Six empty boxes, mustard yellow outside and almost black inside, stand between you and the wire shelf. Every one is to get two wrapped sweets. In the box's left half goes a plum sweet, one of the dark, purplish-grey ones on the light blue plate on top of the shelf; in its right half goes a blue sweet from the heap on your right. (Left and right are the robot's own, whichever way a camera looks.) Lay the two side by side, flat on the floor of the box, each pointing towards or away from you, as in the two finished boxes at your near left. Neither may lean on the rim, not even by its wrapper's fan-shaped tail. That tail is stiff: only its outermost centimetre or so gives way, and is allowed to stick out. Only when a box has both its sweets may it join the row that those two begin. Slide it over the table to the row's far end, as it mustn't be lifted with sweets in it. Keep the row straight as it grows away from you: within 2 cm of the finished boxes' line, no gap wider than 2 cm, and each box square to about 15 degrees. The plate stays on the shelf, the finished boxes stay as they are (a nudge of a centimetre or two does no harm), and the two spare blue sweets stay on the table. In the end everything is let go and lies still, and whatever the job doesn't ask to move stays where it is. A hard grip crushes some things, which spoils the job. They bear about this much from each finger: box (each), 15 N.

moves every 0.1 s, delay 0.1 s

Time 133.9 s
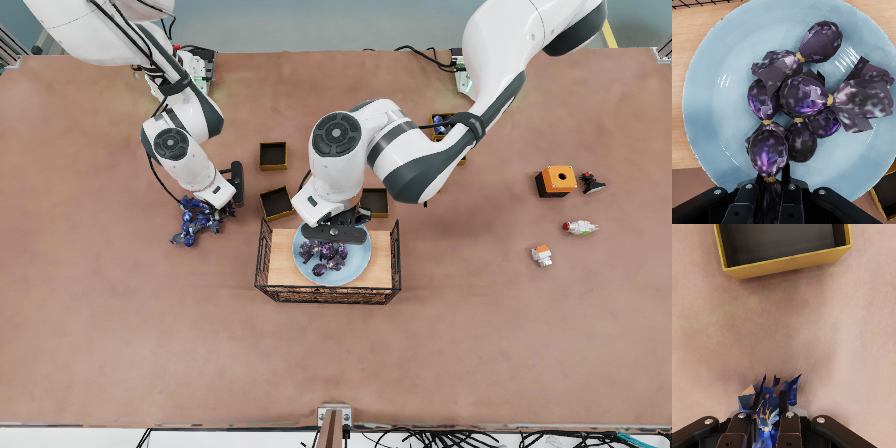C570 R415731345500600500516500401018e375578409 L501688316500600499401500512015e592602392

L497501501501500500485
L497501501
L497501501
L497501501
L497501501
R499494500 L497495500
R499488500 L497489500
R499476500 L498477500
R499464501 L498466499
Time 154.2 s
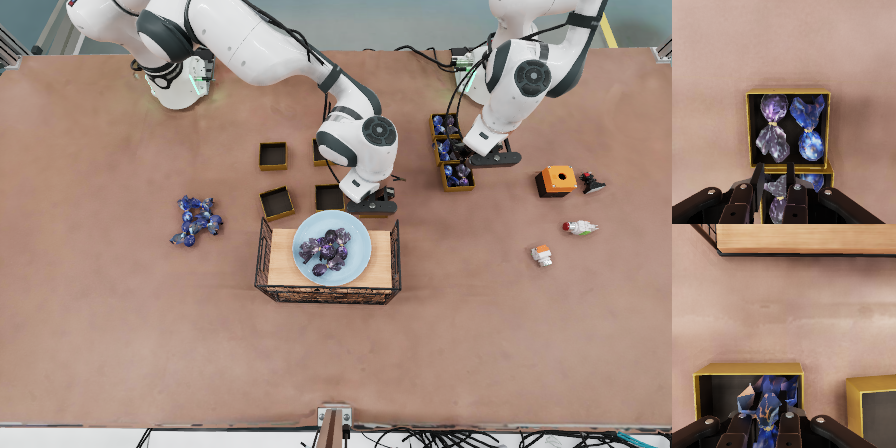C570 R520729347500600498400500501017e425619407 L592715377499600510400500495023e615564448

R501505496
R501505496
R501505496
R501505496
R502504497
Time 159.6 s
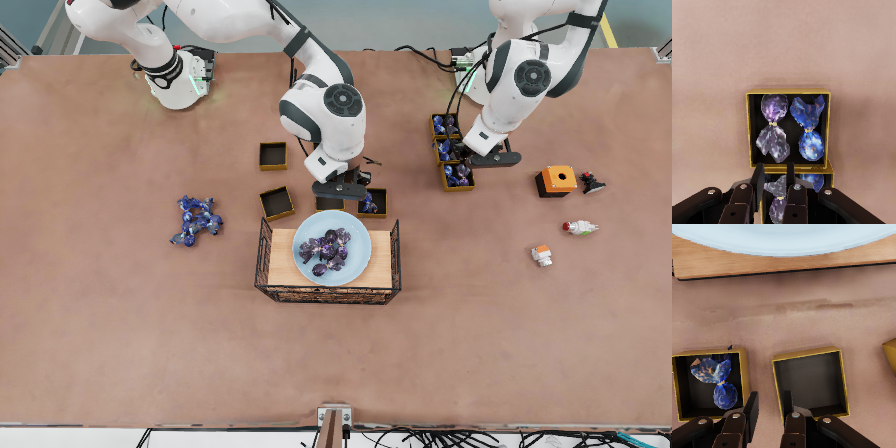C570 R501708349500600497401500510025e411593412 L592715377499600510400500495023e615564448

R453486507500501500500 L487498498499496500500
R448486506 L480497498499495499500
R456487505500500500500 L482497498499497500500
R454487504500501500500 L473496497499495500511
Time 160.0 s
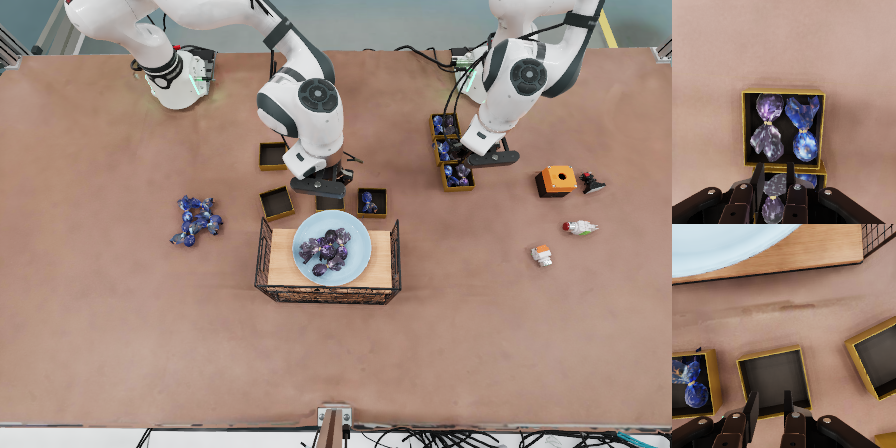C570 R490705349499600498401500513025e404586415 L590715377500600509400501492023e615564448

R452487505500502499500 L465496496499492500511
R447487505 L457496495499490500511
R457489504 L465497496500493500500
R457490505499501500500 L463499496500492500505
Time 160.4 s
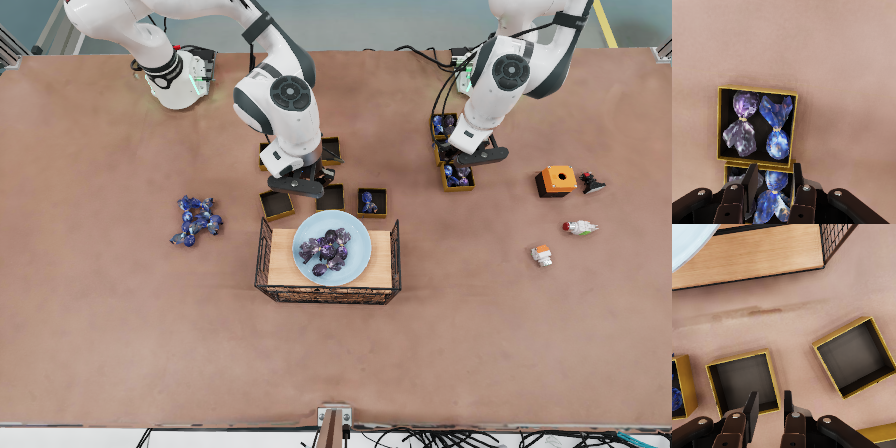C570 R479702349500600499401500516025e398580418 L581714376500600507401502484034e614564448

R457491505 L460499496500490500505
R466494505 L467500497500492501505
R463495505500501499505 L466500497500493501500
R460496504500501499505 L468501497500493501500
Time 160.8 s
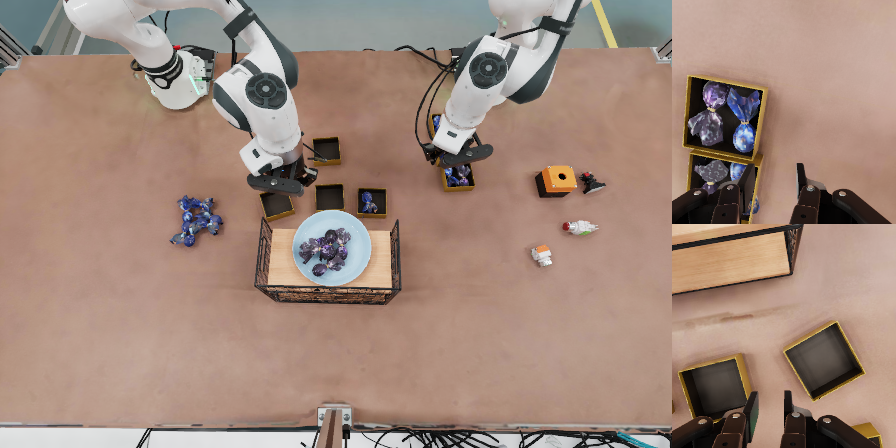C570 R469701349499600499402499519025e393576421 L571713375501600506403502475039e613564444

R452497503500502499505 L464502496500491501510
R446497503 L458503497500490501510
R445497503499502499500 L456504497500490501510
R444497505499502499500 L452505497500490501509
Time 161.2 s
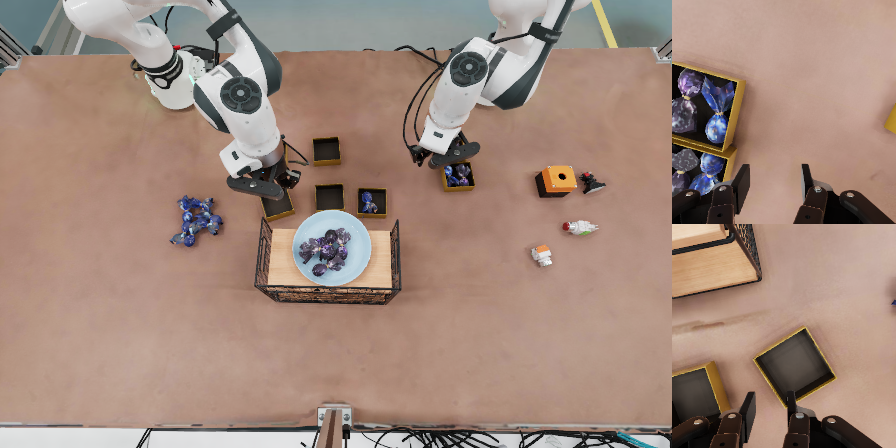C570 R457702348499600500402499522030e388573423 L562713375501600504406503467048e613565439

R444497506499502499500 L449506497500489502508
R444498506500502499500 L447507497501488502508
R458497506 L459506497501491502500
R458498506499501499500 L461507496501491501508
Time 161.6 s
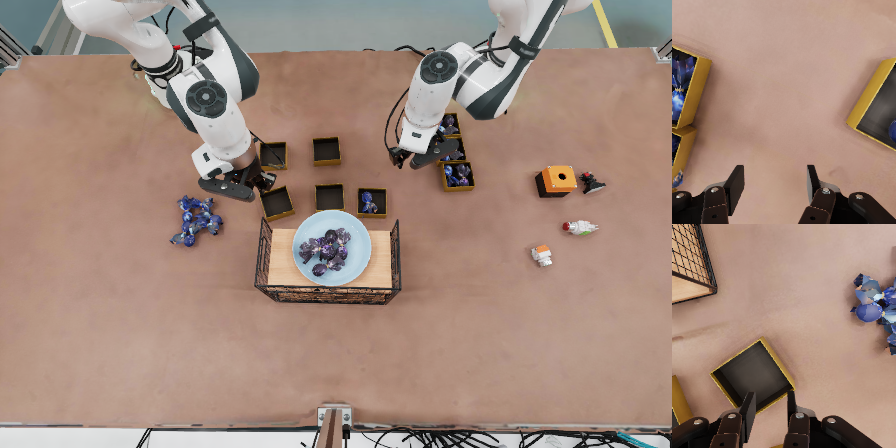C570 R443703348499600500403499526030e383570426 L548714375501600502410502456057e612567430

R457499505499502499500 L461507495501490501508
R451501505 L456507494500488500508
R460499505 L465505495501491500500
R460499505499501499500 L466506496501491499508
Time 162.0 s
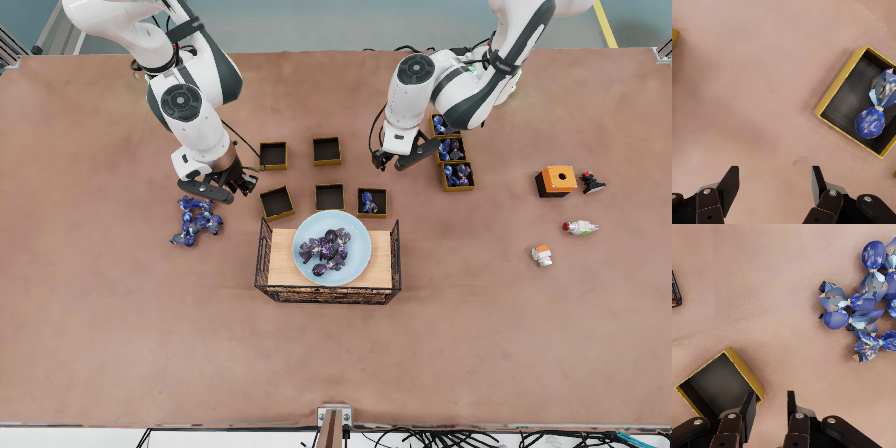C570 R431705348499600500404499529030e379569428 L536716374499600500415500447065e610571421

R464498506499501499500 L470506495501492499508
R465498506499501499500 L471505494501492498508
R467498506 L474504495501493498500
R472497506499500498500 L478503495501494498500
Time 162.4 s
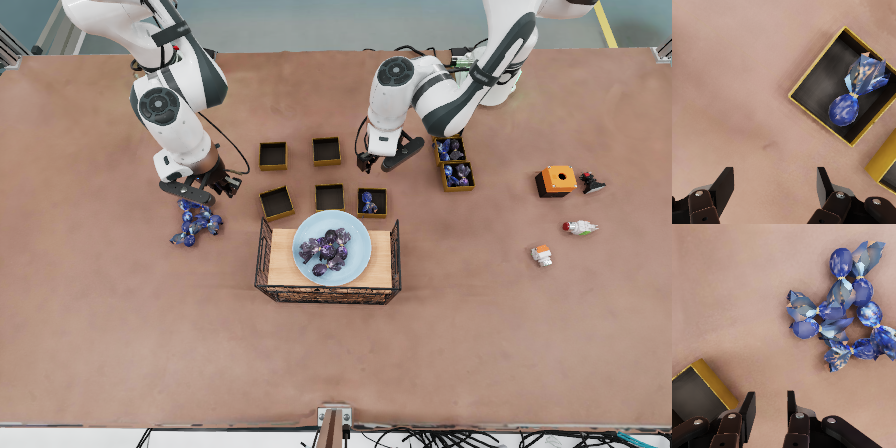C570 R421706348499600501405498531030e377568430 L526718374499600500420499440073e606574416

R477496506 L483503495500495498500
R481496506499500499500 L487502494500496498500
R484496506 L490501495500497498500
R485496505 L492501495500497498500
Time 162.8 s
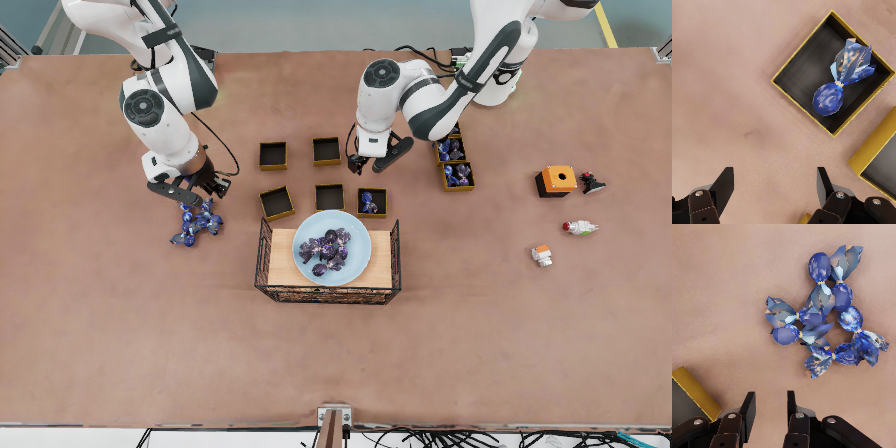C570 R415707348499600501406499533030e375567431 L520719374499600500423499436073e603577413

R486496505 L492500495500497498500
R485495504499499499500 L493500495501497498500
R485495504 L493500496501498498500
R488495504 L495500496
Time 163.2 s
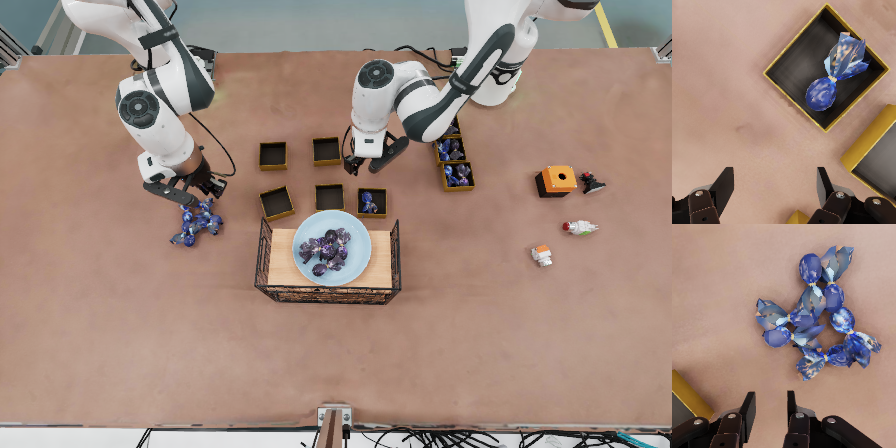C570 R412707348499600501406498534030e374567431 L517719374498600499425498434073e602578412

R491494505 L498500496
R494494505 L500500496
R495494505 L502499496
R495494505 L502499496
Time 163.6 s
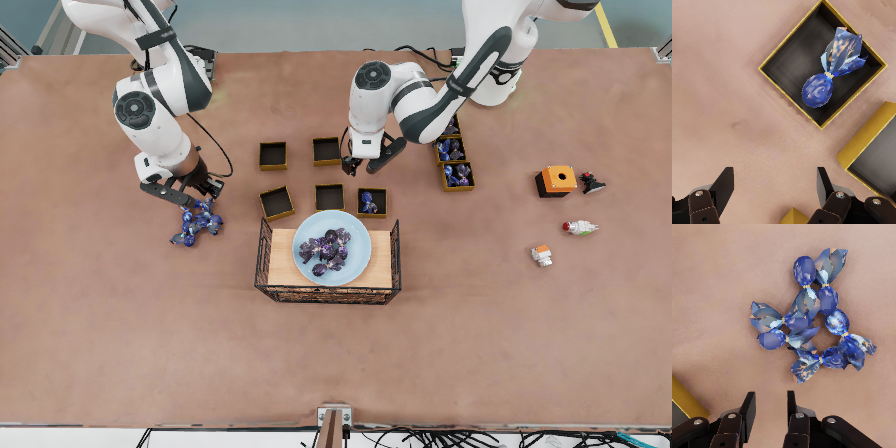C570 R411708348499600501406498534030e374567431 L516720374498600500425499434073e601579411

R495494505 L502498496
R496494505 L501499497
R497495504 L500499498
R499497503
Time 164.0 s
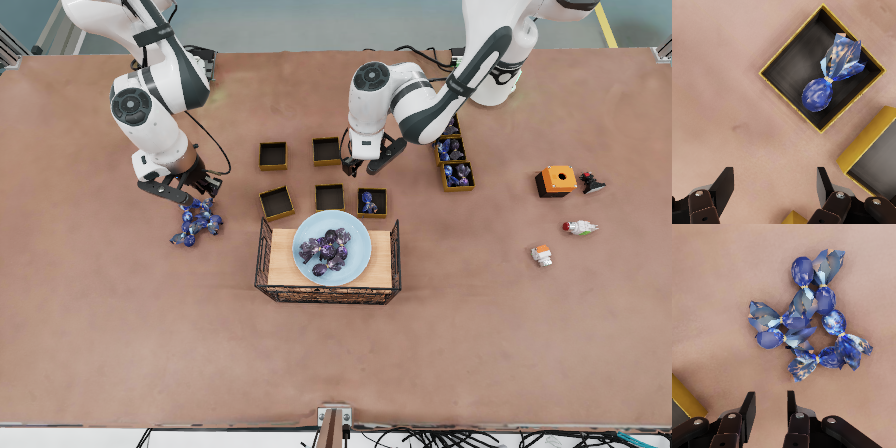C570 R410706349499600500406499533030e373566433 L517719373500600500425500433073e601579411

hold
R501501500
R502502499
R502502498
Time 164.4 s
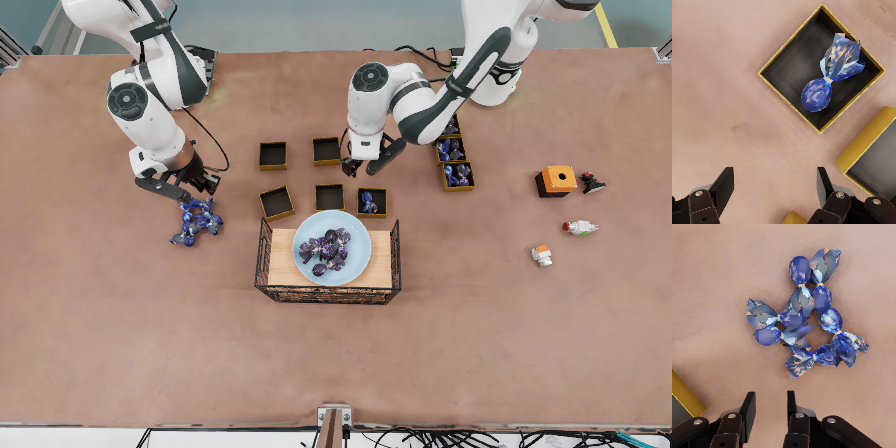C570 R409705350500600500406500533030e372566435 L517719373500600500425500433073e601579411

R502502498
R502502498
R502502498
R502502498
R501502498
R501502498
R501502498
R501502498
R501502498 L500500491
R501502498 L500500482
R501502498 L500500474500499500500
R500502498 L499501472
L498502475
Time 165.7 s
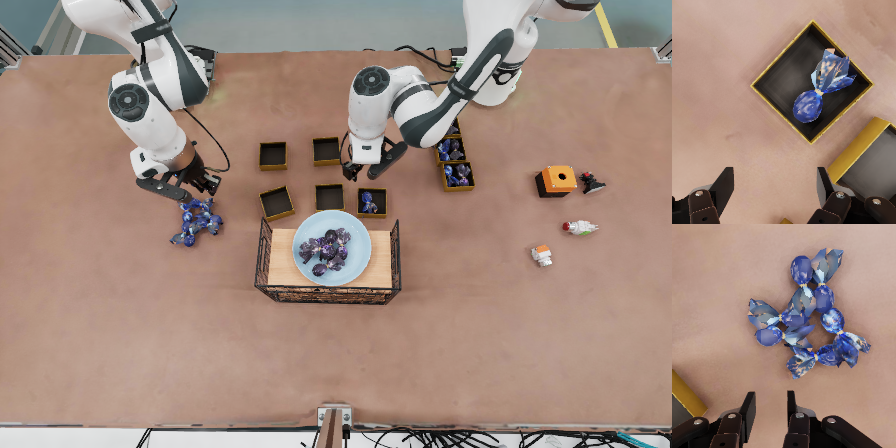C570 R410706349500600500405500533030e372566434 L517719368500600499426500433073e601580410

L498503484
L498503487
L498503489
L499502489
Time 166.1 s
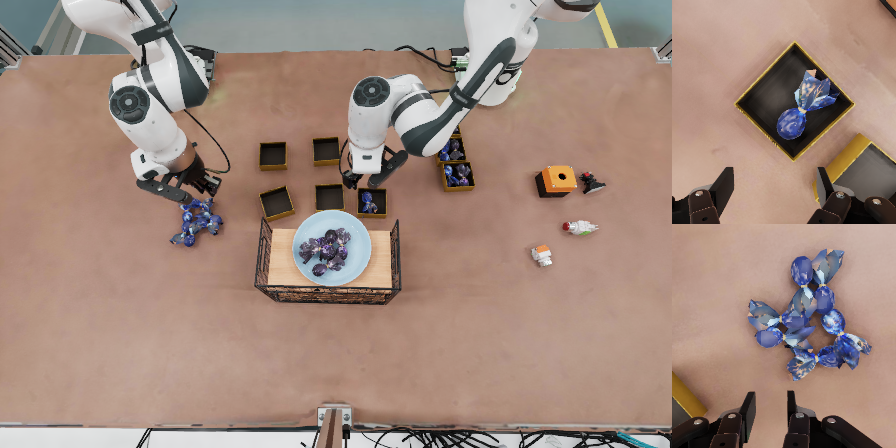C570 R410706349500600500406500533030e373566433 L517719362500600499427500432073e600581408

L499502488
L499502489
L499502489
L499501490
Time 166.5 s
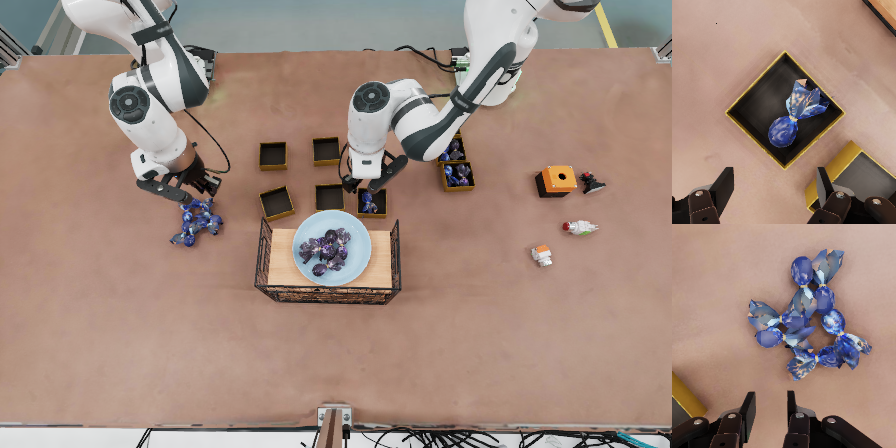C570 R410706349500600500406500533030e373566433 L517719359500600499427500432073e600582406

L500501493
L500501495
L500501498
hold
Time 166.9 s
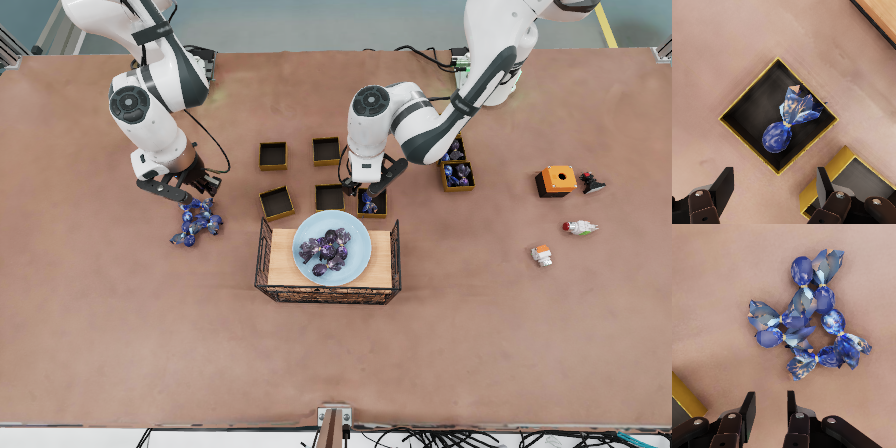C570 R410706349500600500406500533030e373566433 L516719357500600499427500432073e600583405

hold
hold
hold
hold
hold
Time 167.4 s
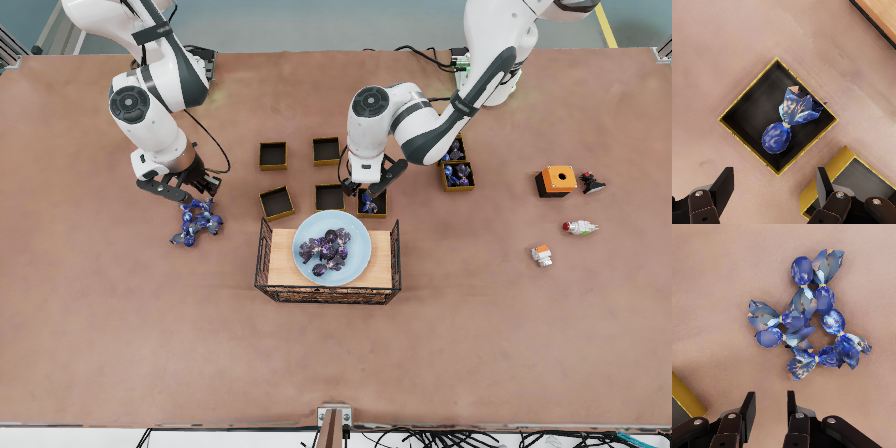C570 R410706349500600500406500533030e373566433 L516719357501600500426500433073e600583405

hold
hold
hold
hold
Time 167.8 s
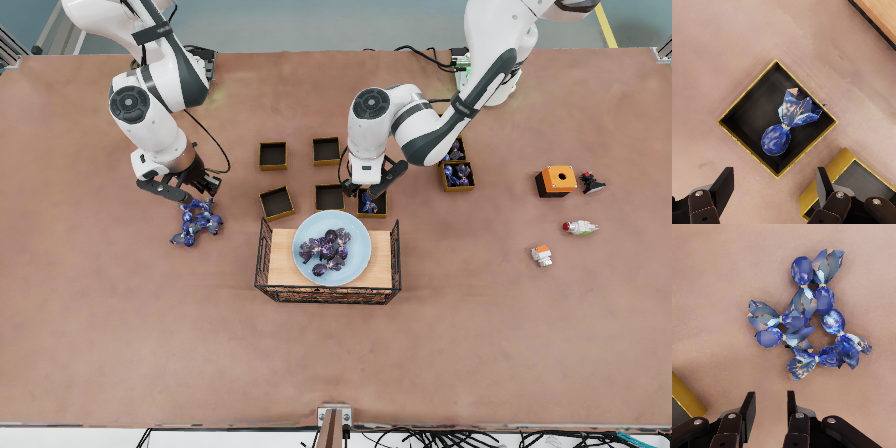C570 R410706349500600500406500533030e373566433 L517719357500600500426500433073e600584405

hold
hold
hold
hold
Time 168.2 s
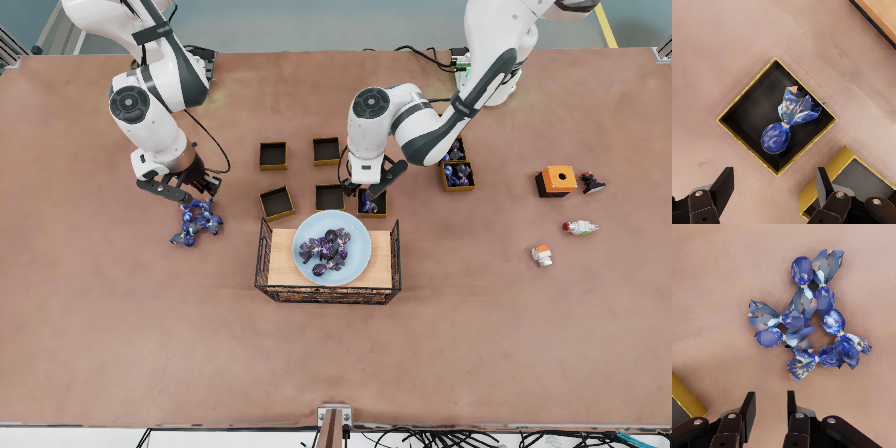C570 R410706349500600500406500533030e373566433 L516719357500600500426500433073e600584404

hold
L500509500
L499518501
L499526501
L498531499
L496531497499497501500
L495529497498497501500
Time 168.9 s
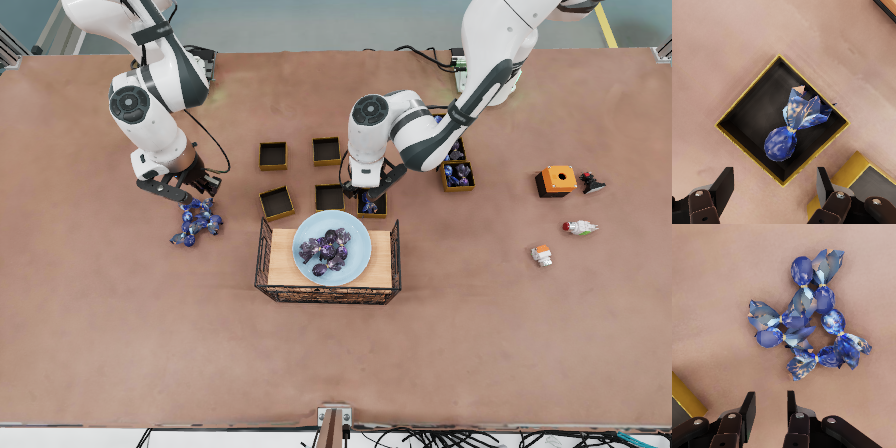C570 R410706349500600500406500533030e373566433 L518725358501600502425502434073e599586402

L493519497498497501500
L493510497497498501500
L496503493497498501500
L500499490497498501500
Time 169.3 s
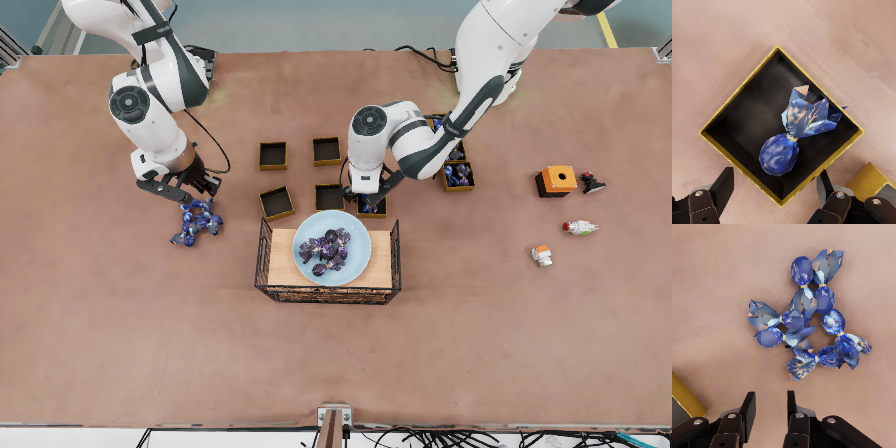C570 R410706349500600500406500533030e373566433 L517731358501600502425502434073e598590399

L506498488497498501500
L510498488497498501500
L516497491498498501500
L522496493498497501500
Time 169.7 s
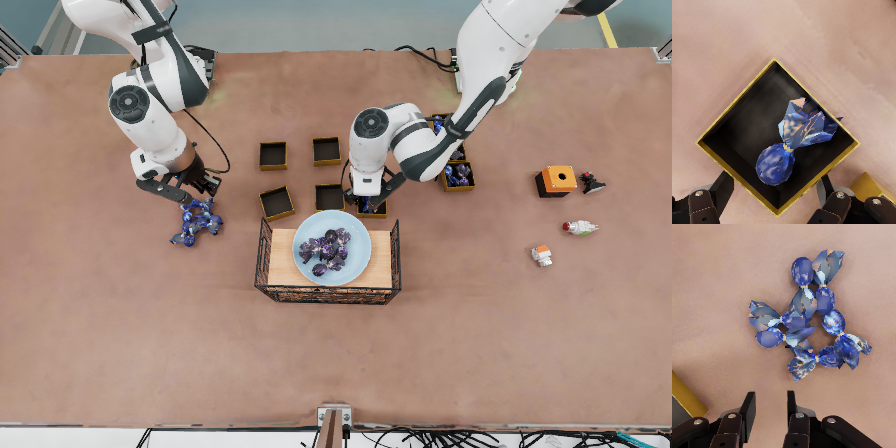C570 R410706349500600500406500533030e373566433 L518731356501600502426502432073e598590399

L531496496498499501500
L538495500498501501500
L540494503498502501500
L539493504497503501500
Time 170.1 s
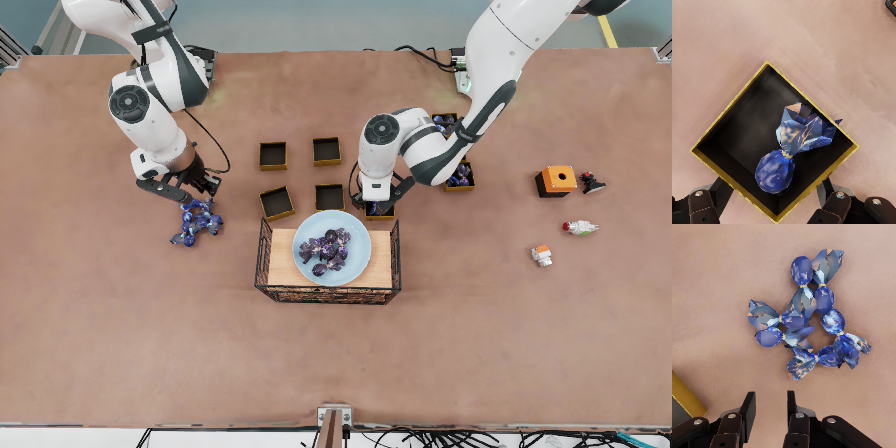C570 R410706349500600500406500533030e372566434 L524733354501600502427502432073e601589398

L535491505497503501500
L531491505497503501500
L530490505497503501500
L530490505497503501500
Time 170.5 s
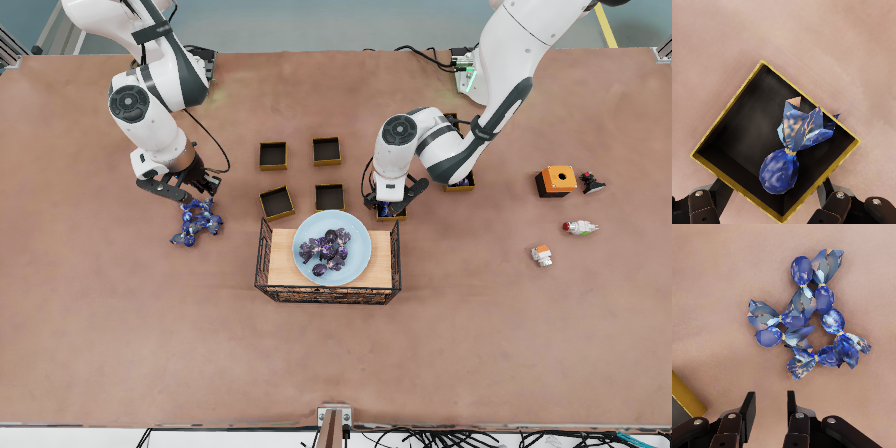C570 R410706349500600500406500533030e372566434 L533733353501600502424502435073e605587399

L535490504497503500500
L540490504498503500500
L546490503498503501500
L548490503498502501500
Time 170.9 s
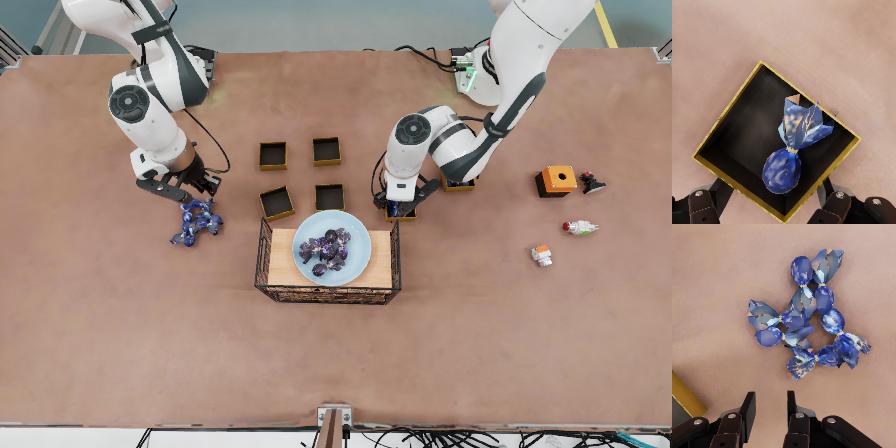C570 R410706349500600500406500533030e372566434 L540733353501600502422502438073e608584401

L541490505
L536490506
L529490507498500501500
L525490507
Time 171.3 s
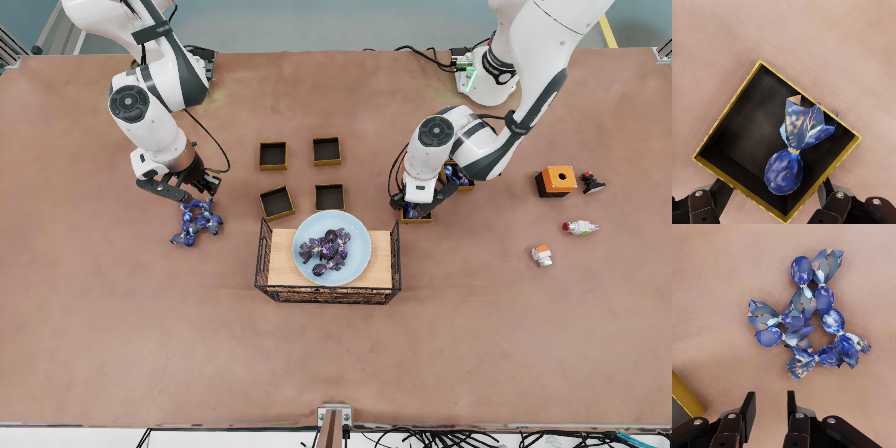C570 R410706349500600500406500533030e372566434 L552733352501600502420502440073e612582402

L522491507
L518491506
L516491506498499502500
L515492505498499502500
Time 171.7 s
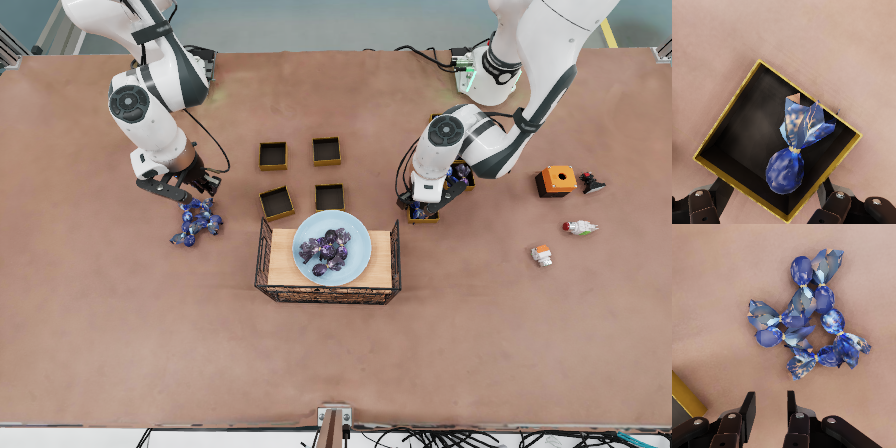C570 R410706349500600500406500533030e372566434 L556733352502600502420502441073e614580403

L516492505498499502500
L516492505498498501500
L517492505498498501500
L514491505498498501500
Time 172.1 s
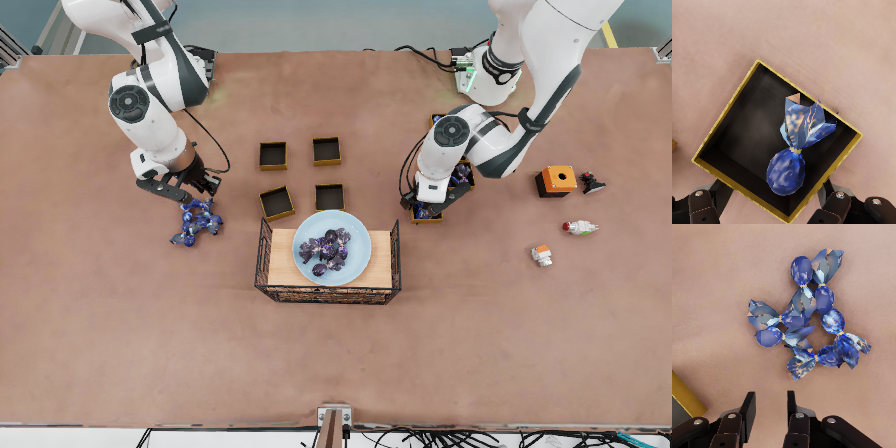C570 R410706349500600500406500533030e372566434 L559733352501600502419502441073e615580404

L511491504497498501500
L509491504497498501500
L508491504497498501500
L508491504498498501500
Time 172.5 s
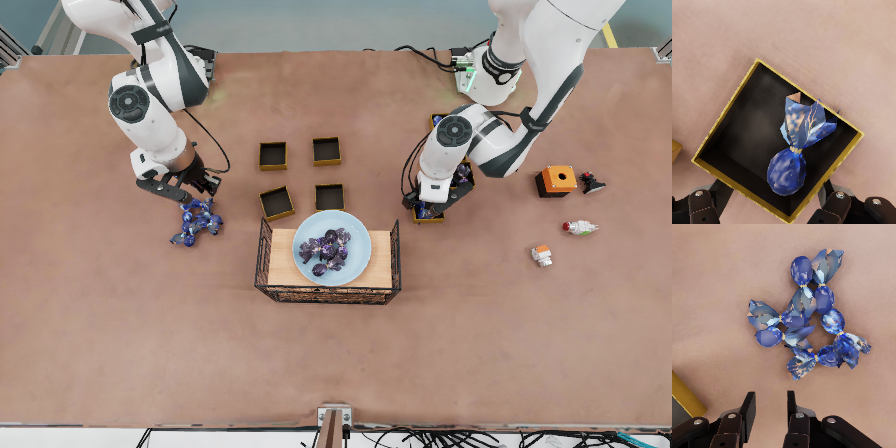C570 R410706349500600500406500533030e372566434 L560733353501600502419502441073e616580404

L508491503498498501500
L508491503
L506492502
L503494502
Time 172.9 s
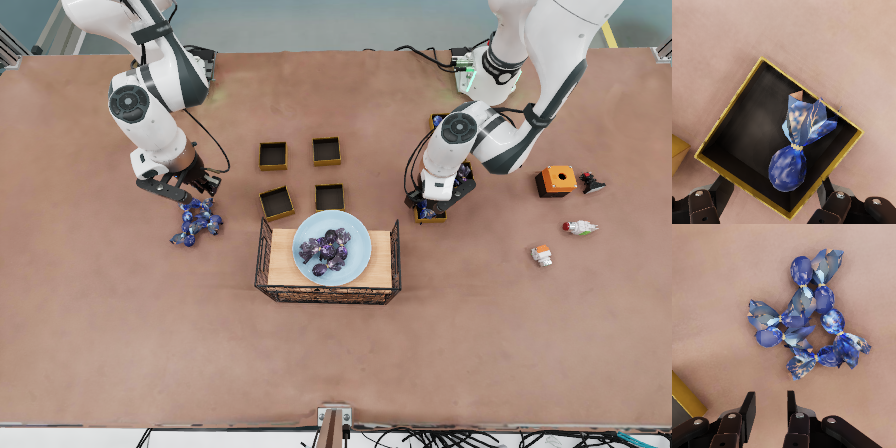C570 R410706349500600500406500533030e372566434 L562732353500600501420500440073e616578406

L499496501
L497499500
L496502500
L497503499
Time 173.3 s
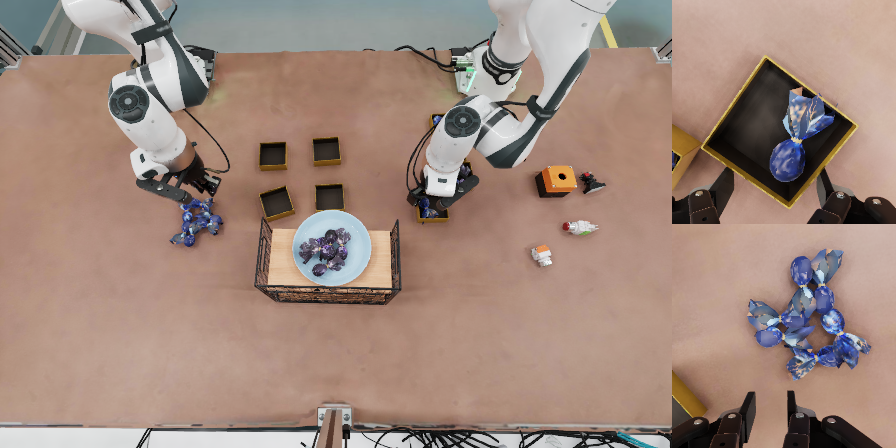C570 R410706349500600500406500533030e372566434 L562730354500600499420500439073e616576409

L498503499
L499503499
L499503499
L498503499
L498503499
L498503499
R496500501500493500500 L495496501
R491500502500486500500 L493488503
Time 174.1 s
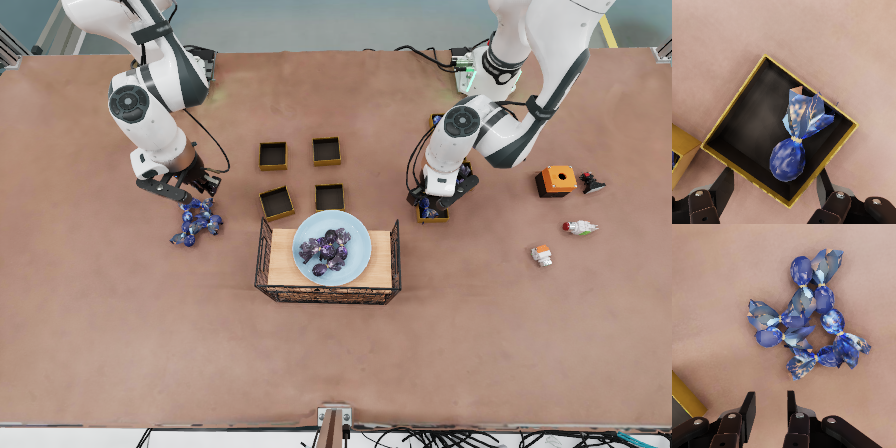C570 R410706349500600500405500533030e372566434 L562730354500600500420500440073e616576409

R487500503500480500505 L490473502
R484499504500477500505 L490459501499499500500
R486499503500481500500 L496458499
R487498503500482500500 L497453494497497498500
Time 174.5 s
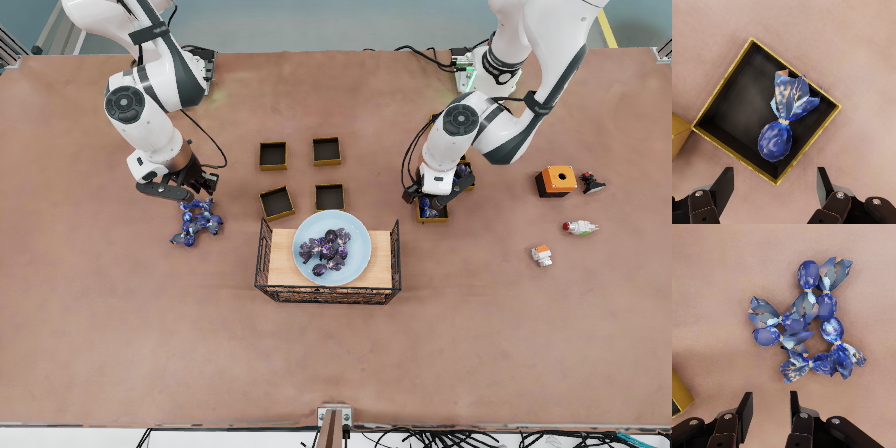C570 R407706350500600501401500517035e372566434 L557726355497600501421499439073e615575411

R488499503500482500500 L496451491497495498500
R488499503500482500500 L492451489498493498500
R487500503500481500500 L488450487498493499500
R487500503499481500500 L486450487498492499500
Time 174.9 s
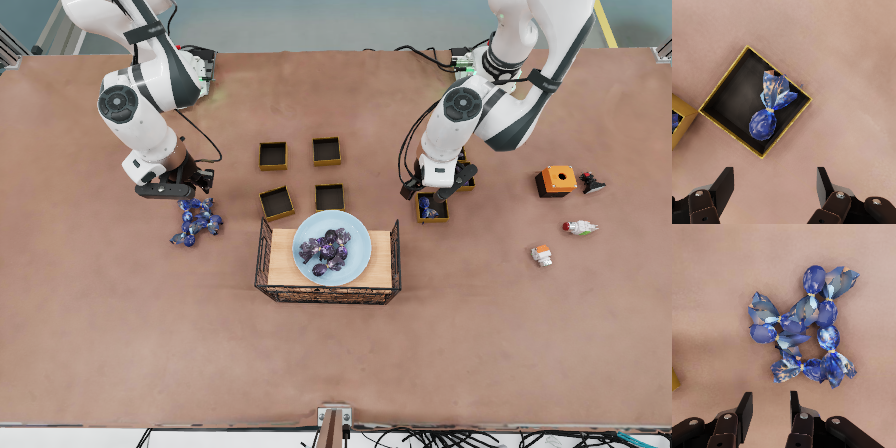C570 R404706350500600501400500501035e371566435 L554714352497600499424497435073e615571419

R487500503499481500500 L485450486498491499500
R487501502499481500500 L485450487498491499493
R488502502499481500500 L484450487498490499493
R488503501499481500500 L483451487498489500493
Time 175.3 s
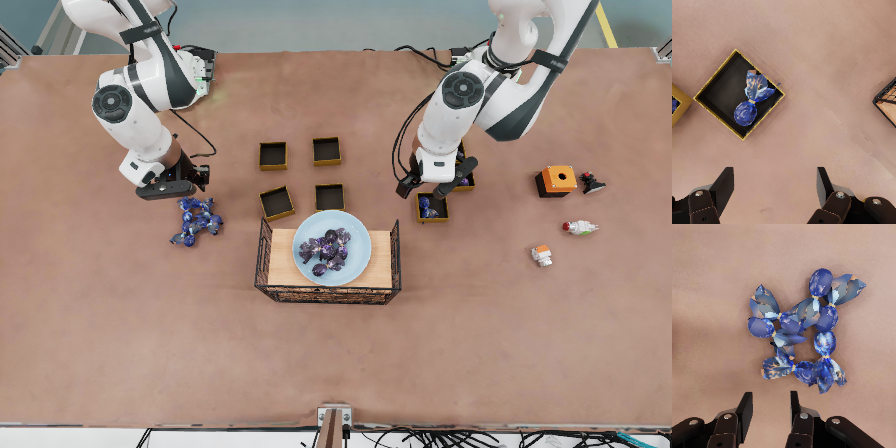C570 R401707351500600501401500484035e370565436 L548702347495600498428495430070e614569424

R489504501499480500500 L481452487498489500495
R489504501499480500500 L479453486498489500500
R489505501499480500500 L477455486498489500500
R489506501499481500500 L474458484498488500500
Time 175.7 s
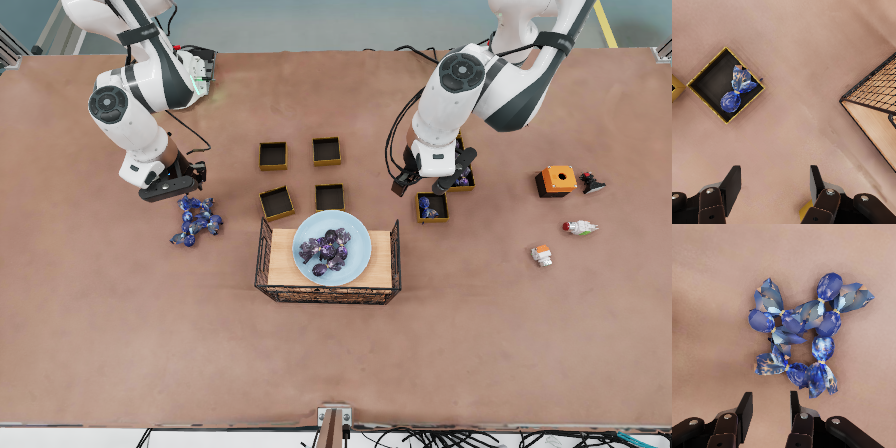C570 R398708352500600501406500467035e370565436 L541689343493600495435492425062e614568427

R490506500499481500500 L472460482498488500500
R490507500499481500500 L471464480499488500500
R490508500499480500500 L468470476499488500492
R490509499499480500500 L466477472499488500492
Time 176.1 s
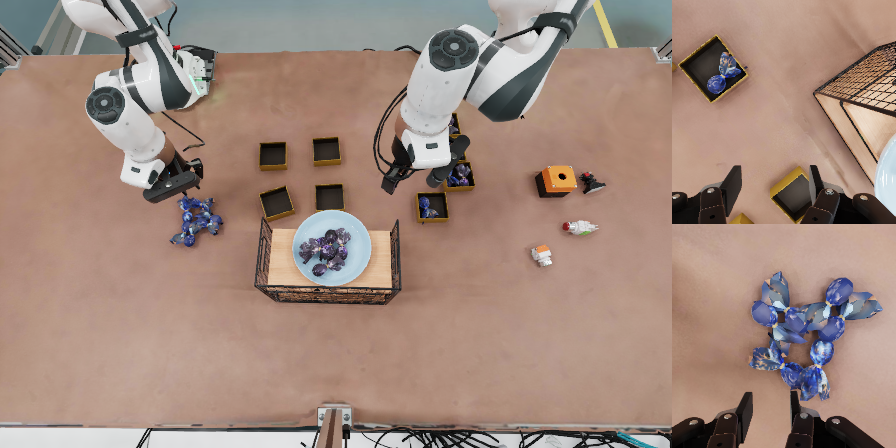C570 R396710352500600501413501451035e369565436 L532677339491599493443489419061e612568426

R491510499499481500500 L465483468499488500493
R490512499499479500500 L463489465499489500500
R490514499500477501500 L463493462499489500500
R492513498500481501500 L473497468499491499500
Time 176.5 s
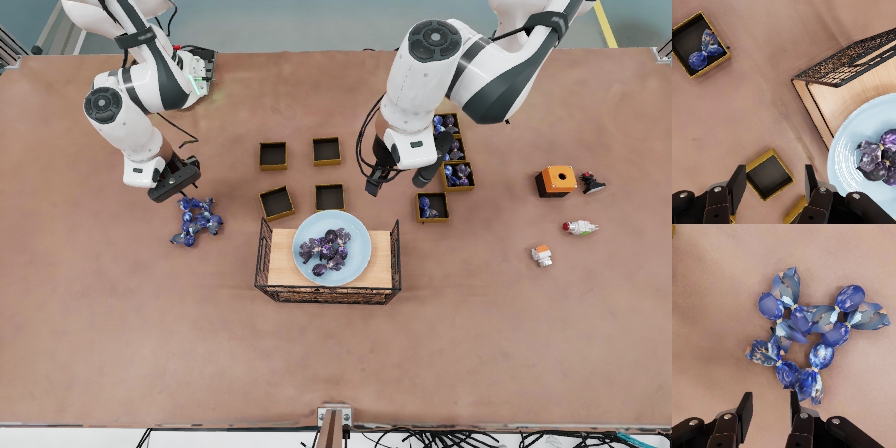C570 R393711353501600500423501436035e369565436 L520671333489599491451487414054e610571420

R492515498500480501504 L476499470499492498500
R491518497500478501500 L479500471498492498500
R492517496500483501500 L474499467498490498493
R493515495500489501500 L469498464497489498493
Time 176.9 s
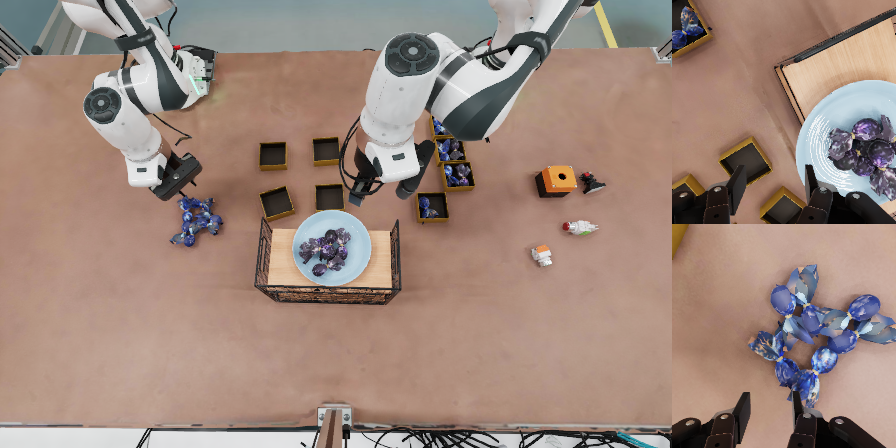C570 R392713354501600500437501423039e369565435 L511671327487599491456486411054e606577412

R496512495500494501500 L472499467498491498494
R497510494500496501500 L469500465498491499500
R498509495500496501500 L468501463498490499500
R498509495500496501500 L466500460497488499500
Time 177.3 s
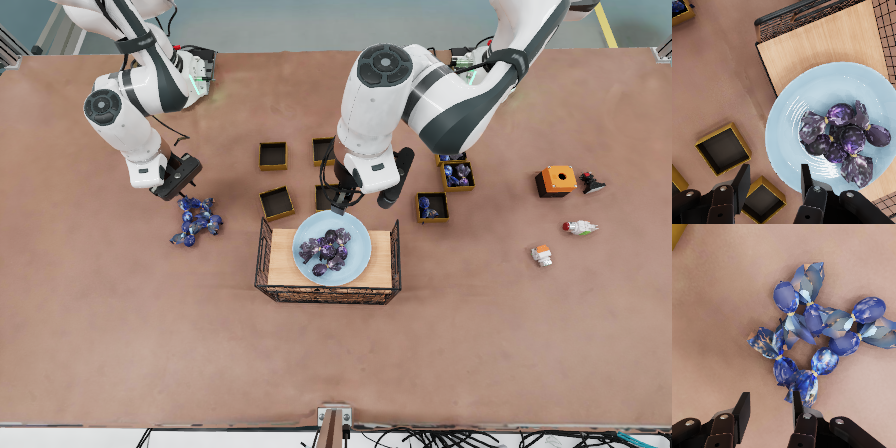C570 R391714354501600500440500420039e369566434 L501670322486599490462486408047e600583405

R498509495 L466500460497488499493
R498507496 L468500462497489499493
R499504496 L473501464497490499493
R500500496 L480500467497491499500
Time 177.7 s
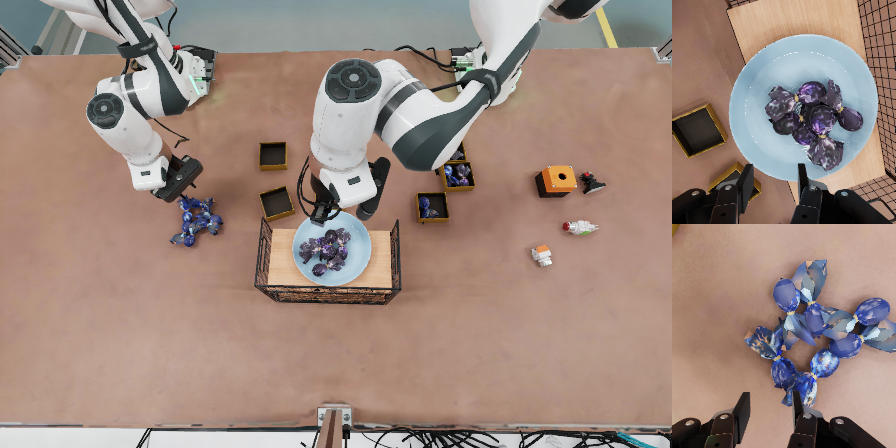C570 R390716354500600500442500418039e370566432 L490670315485598489469485406041e592593400

R501498497 L486500470497492498500
R501497498 L491499473497492498500
R500498501 L495498475497492497500
R500499502 L497498477497493497500
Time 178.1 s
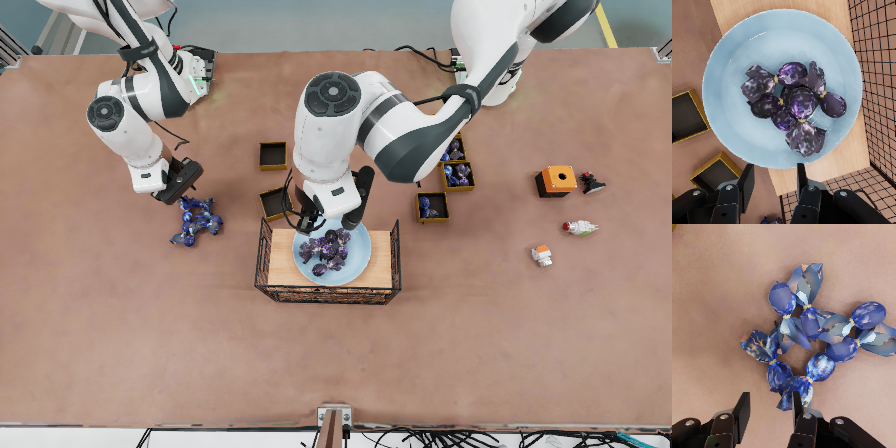C570 R391716352500600500443500418039e370567431 L483671311484598489473485405040e586601397

R499499503 L498498479497493497500
R500499503 L499498479496493498500
R500499503 L499499479496493498500
R500499503 L502499480496493497500
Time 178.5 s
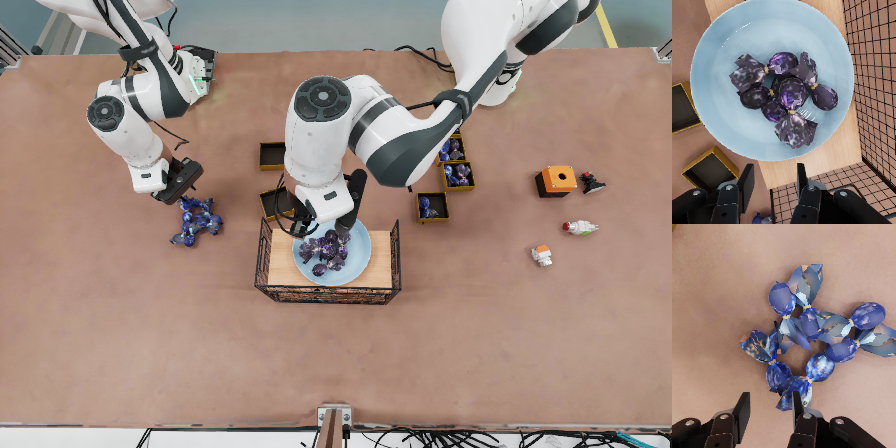C570 R390716352500600500443500418039e370567431 L480671309483598488475484404040e582606396

R500499502 L505499482497494497500
R500499502 L506499484497494497500
L508499485497494497500
L510499486497495496500
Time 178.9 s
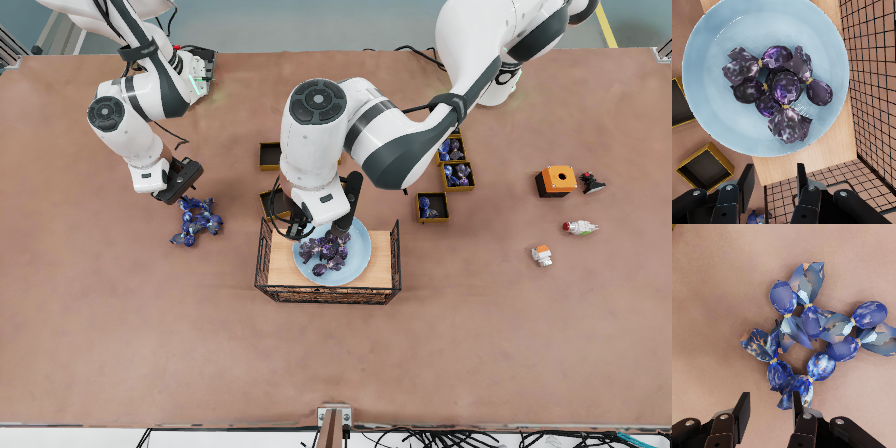C570 R390717353500600500443500418039e370567431 L478671308483598488476484404040e580609395

L510499487497495496500
L508499489497496497500
L504500492498497499500
L502501496
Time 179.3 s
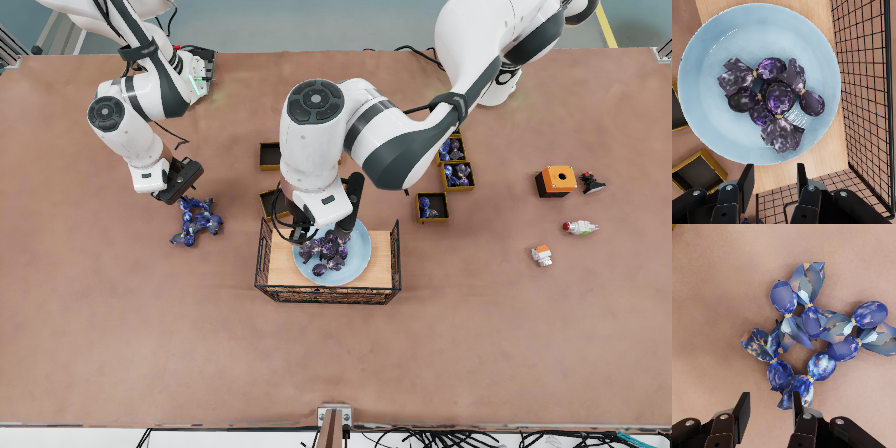C570 R390717353500600500443500418039e370567431 L480670305486598485479483404040e579611395

hold
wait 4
L503506500502501503500
L506514499504502507500
L509522498506502511500
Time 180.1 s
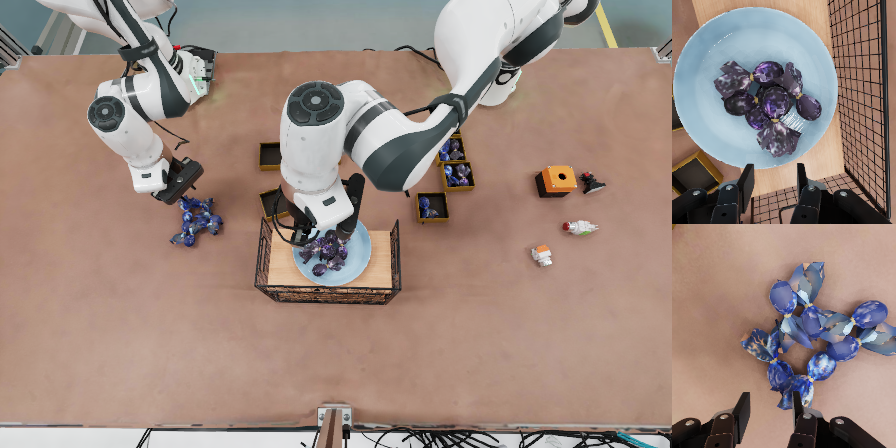C570 R390717353500600500443500418039e370567431 L481671303486598485480482404040e580611394

L511528499508503513500
L510527504508503511500
L507522508506503508500
R506504497 L500517512504503505500
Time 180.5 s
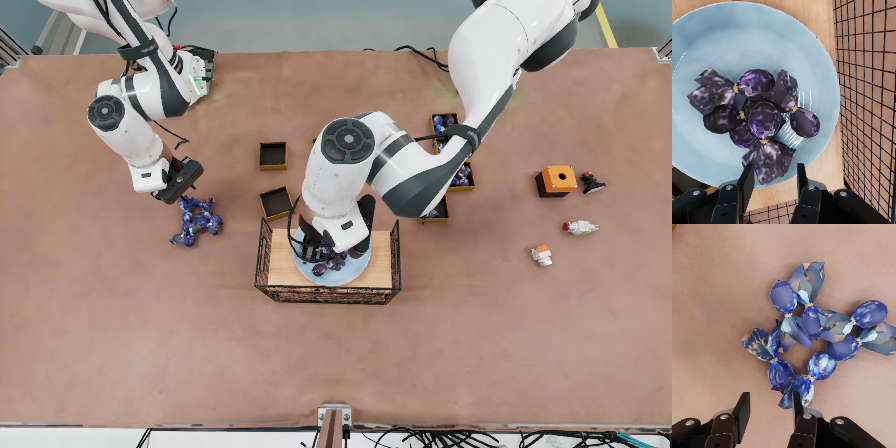C570 R390716353500600500443500418039e370567431 L483680299477597489482484403040e585611391

R511510494 L495514513503503503500
R517515491 L493513512503503503500
R520520488 L493514509502502503500
R519526486 L494511506502502503500
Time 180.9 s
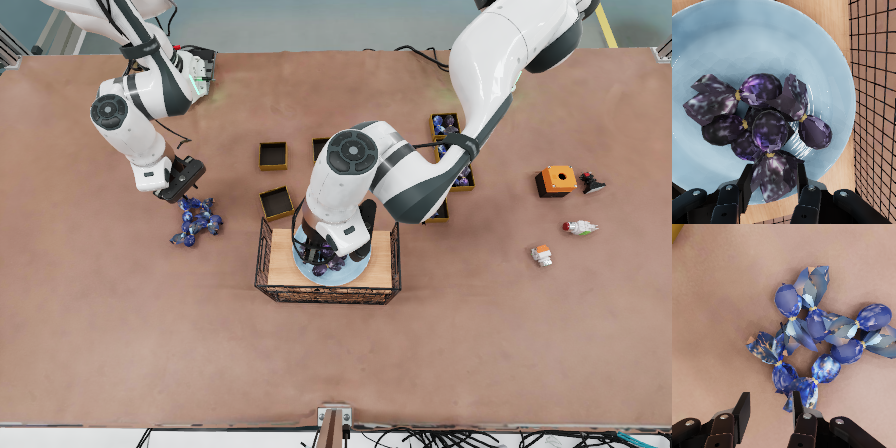C570 R392716353500600500443500418039e371567431 L483684301476597490481485403040e586611390

R518531484 L496508505502502503500
R513533485 L497504504502502503500
R510534486 L497501504501502503500
R508533488 L500500503501502503500
